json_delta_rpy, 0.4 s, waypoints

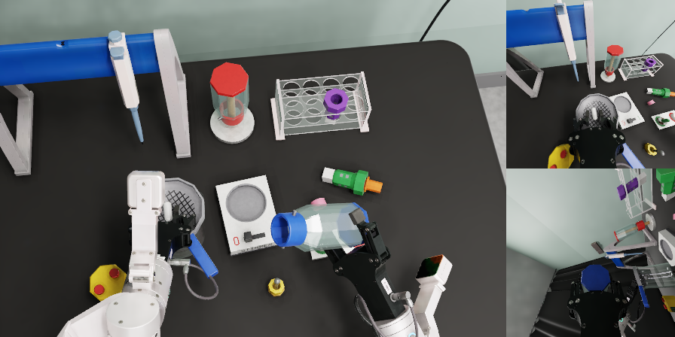R 424 -170 200, 87 37 34, 9 54 -84, 58. L 493 78 129, 79 -10 -61, -13 -99 0, 24. Camera 179 -19 1007, 39 -4 -92, -11 -99 0

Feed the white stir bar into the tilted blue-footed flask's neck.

{"right": {"position": {"x": -0.1, "y": 0.0, "z": -0.1}, "rotation": {"roll": 0.0, "pitch": 0.1, "yaw": 0.0}, "grip": 0.63}, "left": {"position": {"x": -2.0, "y": -1.2, "z": -3.7}, "rotation": {"roll": 0.0, "pitch": 0.6, "yaw": 0.3}, "grip": 0.23}}
